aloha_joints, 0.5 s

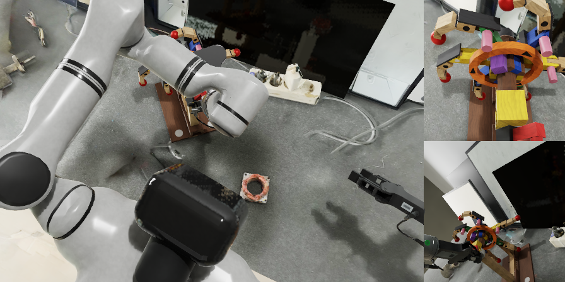R joints 15 73 -90 -64 130 88 -48, 340 -201 289, 23 90 -38, 60 -43 -67, 43. L joints -90 -86 145 98 -72 -103 -146, 352 159 225, 33 37 -87, 74 -67 0, 15. Camera 2 -65 1013, 32 19 -93, 51 -86 0
[-1.563, -1.497, 2.535, 1.711, -1.254, -1.801, -2.555, 0.22, 0.258, 1.269, -1.579, -1.110, 2.273, 1.527, -0.831, 0.65]

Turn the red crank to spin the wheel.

[-1.563, -1.498, 2.535, 1.711, -1.255, -1.801, -2.555, 0.49, 0.258, 1.269, -1.579, -1.110, 2.273, 1.527, -0.831, 0.66]
